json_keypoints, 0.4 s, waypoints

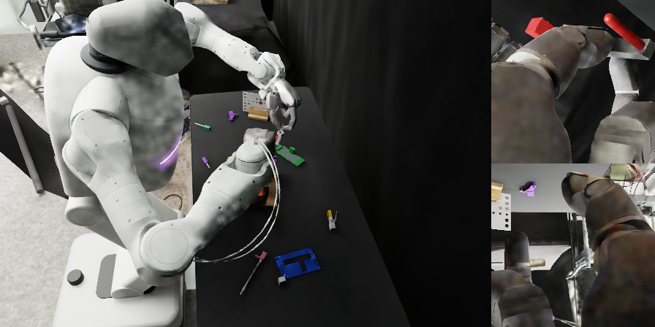R 370 -29 258, 2 44 -90, -57 -73 -37, 39, tips -49 -71 199, -46 -119 199, -24 -78 97, -5 -82 91, 16 -87 80. L 483 52 271, -23 -64 -73, 94 -34 0, 6, tips -40 87 191, -40 100 191, -25 77 99, -5 79 94, 14 83 85. Camera 259 -829 1058, 8 68 -73, 99 -12 0
{"right": {"points": [367.2, -81.5, 366.2, 386.4, -7.4, 269.2, 352.9, -50.2, 247.5], "thumb": [-49.0, -71.5, 198.7], "index": [-45.9, -118.8, 199.4], "middle": [-24.3, -77.8, 96.6], "ring": [-4.5, -81.7, 91.4], "little": [16.2, -87.3, 80.5]}, "left": {"points": [510.5, 129.2, 359.0, 494.6, 47.9, 271.3, 470.5, 56.6, 271.4], "thumb": [-39.7, 87.1, 190.8], "index": [-40.4, 99.7, 190.8], "middle": [-25.3, 76.8, 99.4], "ring": [-5.3, 79.2, 94.0], "little": [13.7, 82.8, 84.6]}}

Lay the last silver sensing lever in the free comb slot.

{"right": {"points": [369.1, -71.2, 378.6, 392.9, -4.0, 277.4, 361.3, -52.3, 256.4], "thumb": [-48.9, -71.7, 198.7], "index": [-45.8, -118.3, 199.3]}, "left": {"points": [513.4, 112.8, 358.8, 490.2, 32.7, 271.9, 471.7, 40.3, 272.1]}}
